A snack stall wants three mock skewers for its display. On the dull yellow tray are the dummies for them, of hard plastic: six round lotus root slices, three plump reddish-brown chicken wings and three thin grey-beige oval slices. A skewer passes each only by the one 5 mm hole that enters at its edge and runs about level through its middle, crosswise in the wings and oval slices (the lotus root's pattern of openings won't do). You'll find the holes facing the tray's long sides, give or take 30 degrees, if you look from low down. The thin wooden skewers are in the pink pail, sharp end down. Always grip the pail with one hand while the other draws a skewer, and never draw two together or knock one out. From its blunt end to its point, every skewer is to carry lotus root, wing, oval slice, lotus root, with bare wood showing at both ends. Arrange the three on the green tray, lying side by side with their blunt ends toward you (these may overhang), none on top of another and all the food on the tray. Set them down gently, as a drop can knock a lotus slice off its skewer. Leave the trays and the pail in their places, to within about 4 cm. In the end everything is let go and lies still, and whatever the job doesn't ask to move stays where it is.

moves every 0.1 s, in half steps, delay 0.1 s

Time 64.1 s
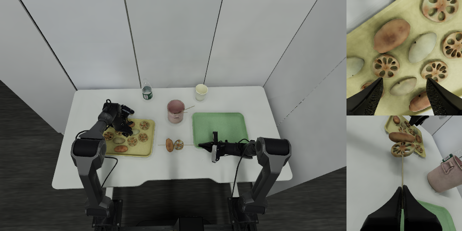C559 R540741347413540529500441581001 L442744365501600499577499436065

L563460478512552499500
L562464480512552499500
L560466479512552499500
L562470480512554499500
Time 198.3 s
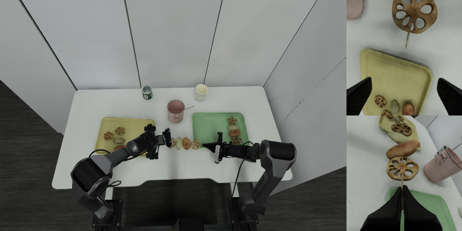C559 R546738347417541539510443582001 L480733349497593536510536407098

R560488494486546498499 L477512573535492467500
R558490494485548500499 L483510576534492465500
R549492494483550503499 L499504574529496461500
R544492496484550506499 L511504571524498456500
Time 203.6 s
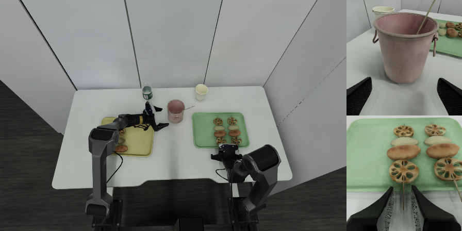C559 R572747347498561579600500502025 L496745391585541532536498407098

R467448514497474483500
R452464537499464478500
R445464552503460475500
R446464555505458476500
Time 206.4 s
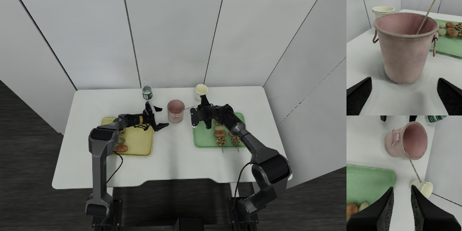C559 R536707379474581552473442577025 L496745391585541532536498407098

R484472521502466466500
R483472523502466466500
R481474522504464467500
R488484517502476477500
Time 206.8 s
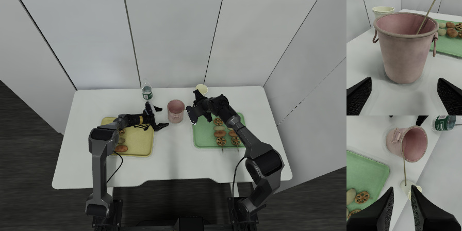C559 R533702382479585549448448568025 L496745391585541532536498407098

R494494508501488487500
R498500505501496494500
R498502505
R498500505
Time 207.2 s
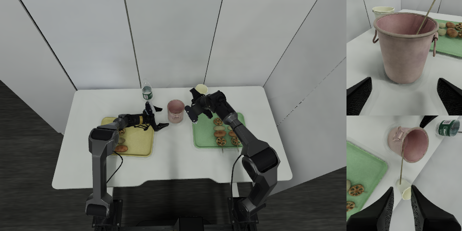C559 R533702383481586548441451564025 L496745391585541532536498407098

R498500505
R498500504
hold
hold
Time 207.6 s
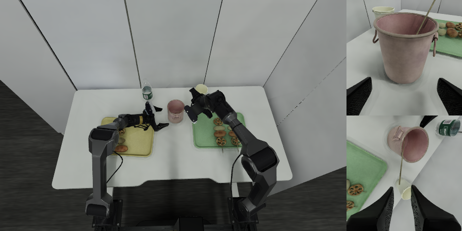C559 R533702383481586548441451564025 L496745391585541532536498407098

hold
R496520505501510503500 L524504511
R493538506502516505500 L544506520
R491538505504516506500 L544508518
R492534507503512503500 L546506515
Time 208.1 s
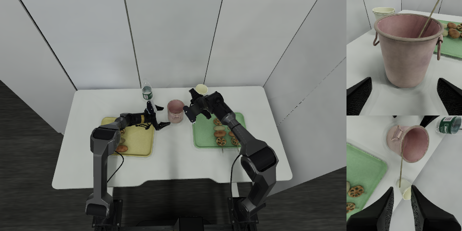C559 R532705384483585550445450567025 L500745394586540532535499407098

R495524511503506503500 L542504515
R498520510 L538504517
R498518508 L535502516
R498516505 L527502512
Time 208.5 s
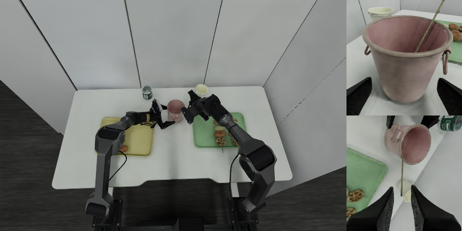C559 R531708385483584551446449567025 L505746396586541532535499406098

R497516507 L522502510
R498518508 L520502509
R498520510 L521502507
R498518510 L523500508
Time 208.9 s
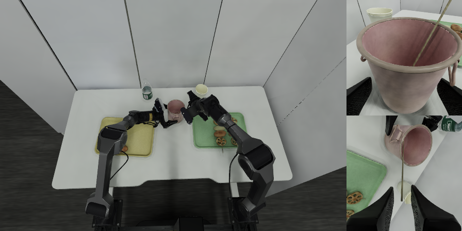C559 R530710386483584551446449567025 L508746397586541532535498407098

R500518509 L521500507
R501512507 L515500505
R502508505 L509500504
R503506503 L505500502
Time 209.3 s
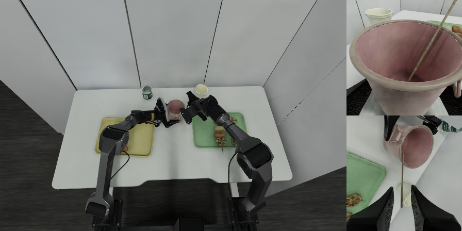C559 R530712387483585551446449567025 L510746398586541532536498407098

R503504503 L505500502
R504504502 L505500502
R504504502 L505502502
R504502502 L504500500
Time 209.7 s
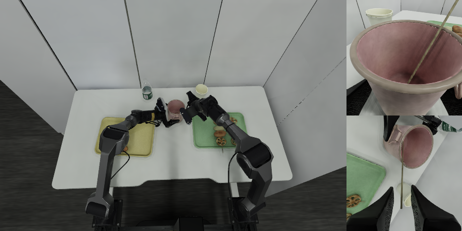C559 R530713387483584551447449567025 L510746398585541532536498407098

hold
hold
hold
hold
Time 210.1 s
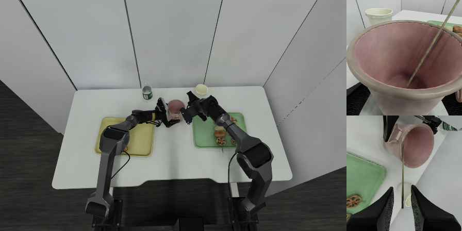C559 R530713387483584551447449567025 L511747398585541533536498407098

hold
R500500500500502500475 L500500500500500500460
R500500500500502500475 L500500500500500500460
R500500500500500500488 L498500499500500500460
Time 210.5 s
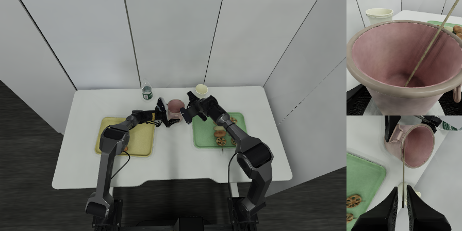C559 R530712387483584552448448568001 L511746398585541533536498407090

L498500499500500500460
L498500499500500500460
hold
R504492495
R510484493
R518470489
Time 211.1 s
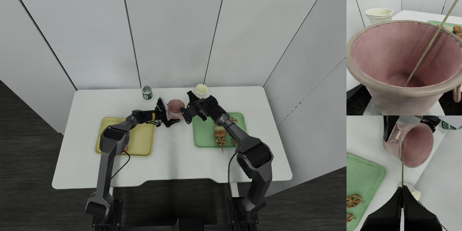C559 R530712387483584552448448567001 L511747398585541533536498407090

R526456486
R537438482
R545426479501502503499
R552420473503500503499
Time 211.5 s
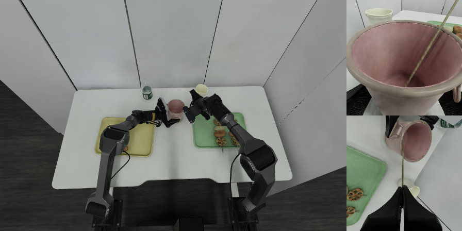C559 R535705385483584551447448567001 L511747398585541533536498407090

R555420470505500504499
R539438476
R535448476502500505499
R531456477
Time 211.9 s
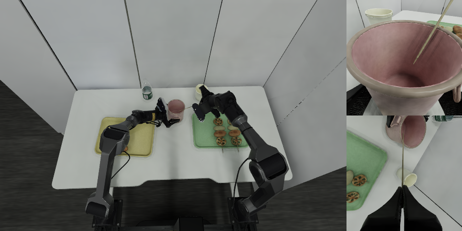C559 R542694382482582554448446566001 L511747398585541533536498407090

R531456477502500505499
R524464480
R519470482
R516474483
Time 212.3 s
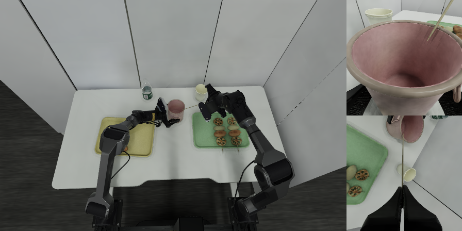C559 R547689380481581555449444565001 L511747398585541533536498407090

R514476484
R513478486
R512478488501498503499
R514476489
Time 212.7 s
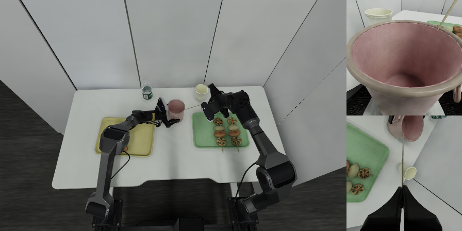C559 R549686378481582554450444566001 L511747398585541533536498407090

R514476489
R510478492
R503480493
R500482496
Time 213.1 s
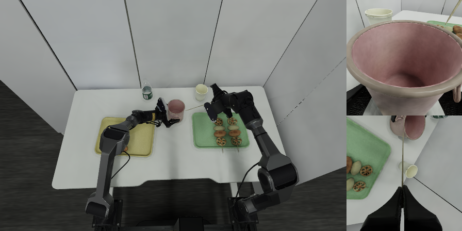C559 R551685377481582554448445566001 L511747398585541533536498407090

R497482497
R497484497
R497484497
R496486498
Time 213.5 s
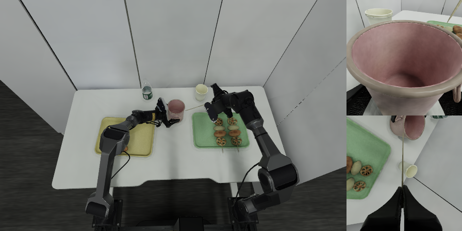C559 R551684377480582554449444565001 L511747398585541533536498407090

R498492499
hold
hold
hold
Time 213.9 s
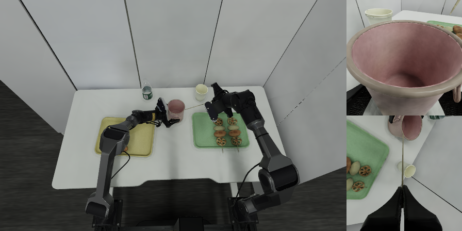C559 R551683377480581555449443565001 L511747398585541533536498407090

hold
R506506505512512503499 L498500499500500500514
R512512508523522506499 L495500498500500500511
R512514512531526510499 L468492488500500500509
R509514513533524511499 L444480479
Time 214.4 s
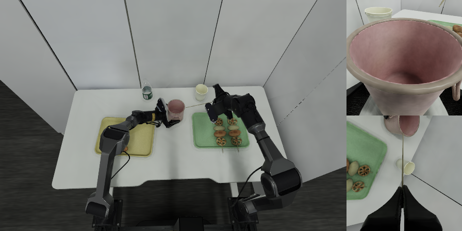C559 R553685377483576563457437564001 L510747397585542532537497407099

R505508513530518511499 L436472477
R502508510532514517499 L435476479500490504500
R499508506537512521499 L436486475497480507500
R492512498538504528499 L448498479492468512500
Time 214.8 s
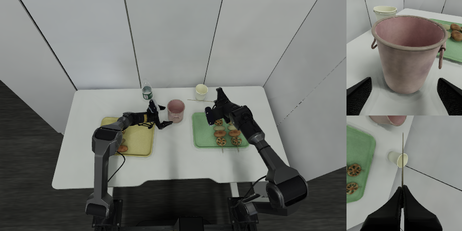C559 R555687378485563576469424557001 L498744392583544535541496409099

R485514493538498533499 L456506491491458516500
R478520486533490539499 L459506499492454518500
R476526480527486543499 L463504499493452521500
R478530477517482541499 L462498500494454522500
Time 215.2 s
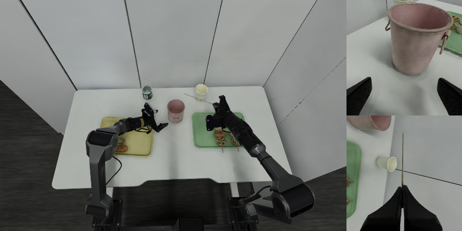C559 R552691376473544585484410542001 L490745390568554550561496421099

R481524480507484532499 L476496504496468514500
R478534472501478531499 L473494505496468514500
R478554466493474534499 L467492505494464517500
R478570461487472538499 L458490501491458520500
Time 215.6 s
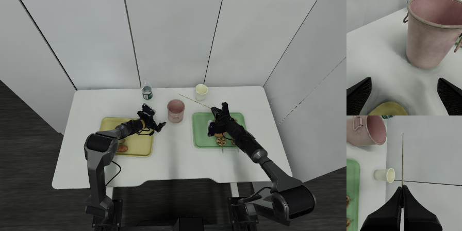C559 R551696372459535584498407537001 L485745390551561560576500435099

R480584462476470538499 L453486501487456518500
R483594461472470533499 L449486501484458517500
R486570472476478524499 L465490499488470512500
R486572469476478520499 L463490499486472511500
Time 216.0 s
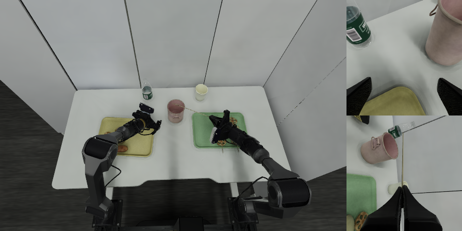C559 R550708368442535574508413548001 L477743389530571564588505454099

R486578467473476521499 L462486502484472510500
R486572469475480517499 L468484503485476509500
R481576460473478516499 L462484500481476507500
R478580457470476517499 L456488495478478505500
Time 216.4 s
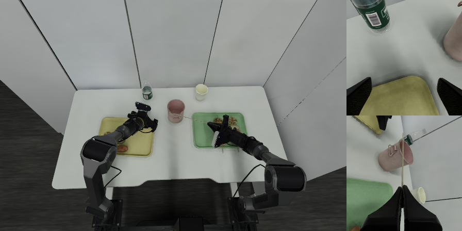C559 R549717365433538564510419558001 L470743388517578561594506466099

R479572460473478516499 L460488497479480503500
R474572451474474514499 L451492493477480503500
R469572444474472514499 L441494490474480504500
R470566445475474515499 L445494490475482502500
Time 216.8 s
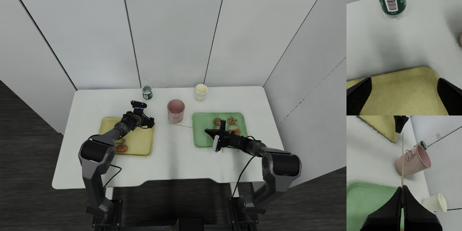C559 R546728360423540550508428569001 L462743386508586550597505477099

R467564439476472513499 L438496487473482501500
R463564432476470513499 L433496483473482501500
R465558433477472512499 L436498482473484501500
R473538448482480510499 L433500478473486501500
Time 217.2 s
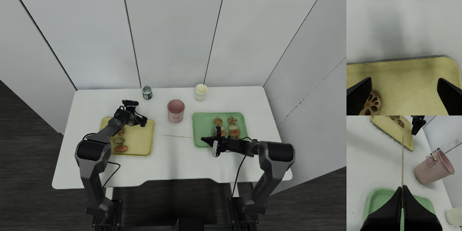C559 R542738352416541536503437578001 L450743383502593537599503487099

R483518466490488507499 L428502474471486500500
R487508476493492506499 L428506469470486497500
R488504479496494505499 L428508465470486497500
R489504480494494504499 L427510462470486497500
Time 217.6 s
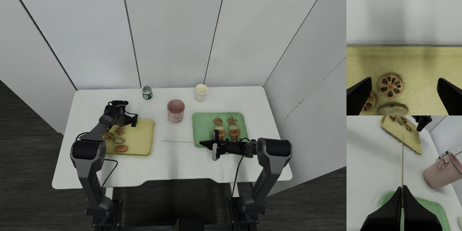C559 R541740350414540532501439579001 L438743378499597523600502495099

R489504480496494505499 L430510461470486497500
R492504483497496503499 L449508472477490496500
R495504487 L459506475482492496500
R497502492 L467504476484494497500
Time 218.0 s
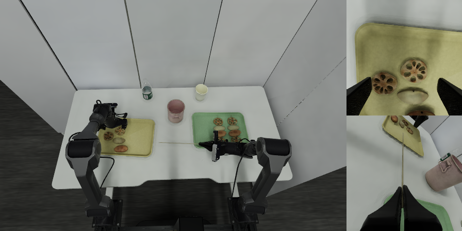C559 R540740348413539530501440580001 L427744372499599510600501503099

L471504478486494498500
L473504481486496498500
L478504486488496497500
L483502490490498498500
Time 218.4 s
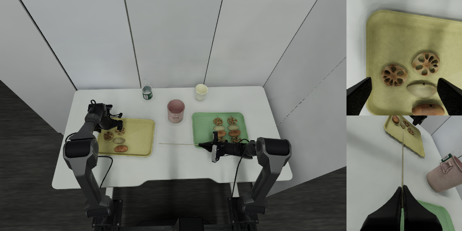C559 R540740348413539530500440580001 L422744368499600504600501506099

L486502492493498497500
L488502492493498497500
L488504492493498497500
L488504492493498497500
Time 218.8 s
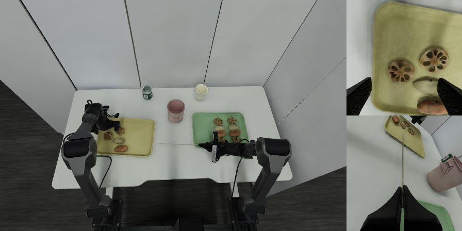C559 R540740348413539530500440580001 L419744366500600501600500508099

L494504495495498498500
hold
hold
hold
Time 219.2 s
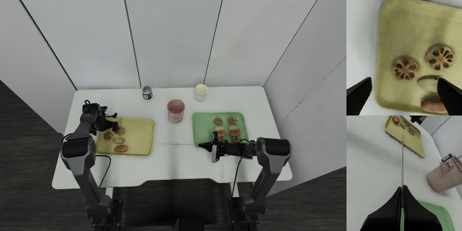C559 R540740348413539530500440580001 L418744366500600499600500510099

L504502502
hold
hold
hold
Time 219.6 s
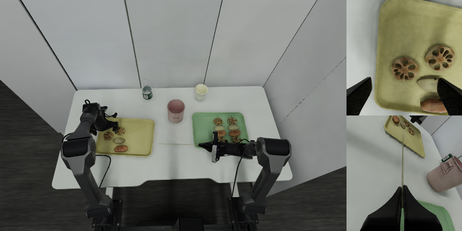C559 R540740348413539530500440580001 L418745366501600498600500510099

hold
hold
L500516500500502500466
L498530499500500500466
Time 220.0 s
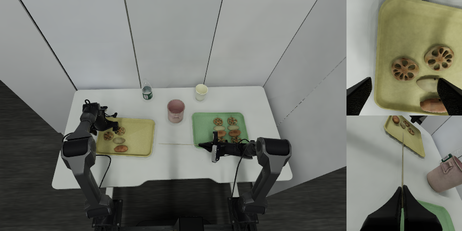C559 R540740348413539530500440580001 L418745366501600498600499510086

L498538499500500500479
L499538497
L499534497
L499528497
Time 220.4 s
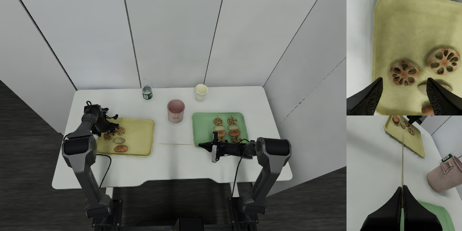C559 R540740348413539530500440580001 L418750366501600497600499509065

L499520497
L499520497
L500520500
L500524500
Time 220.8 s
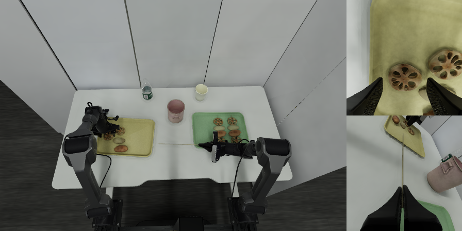C559 R540740348413539530500440580001 L418752366501600497600499509065

L500522500
L499516497
L500510496
L500506496
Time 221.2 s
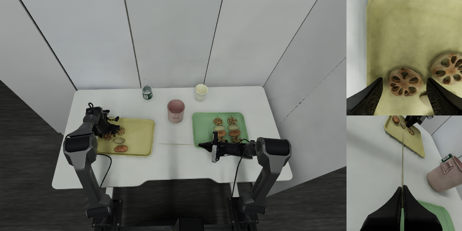C559 R540740348413539530500440580001 L418754366501600497600499509065

L500506496
L500506496
L501504498
hold
